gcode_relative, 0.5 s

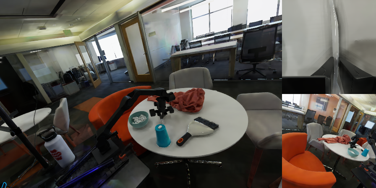R 467 -79 14, -3 26 -97, 84 -51 -17, 4. Camera -70 -669 589, 53 76 -38, 73 -63 -25

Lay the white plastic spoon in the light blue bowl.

G91 G1 X-0.8 Y0.8 Z14.3 A0.1 B0.3 C0.0 S0.0
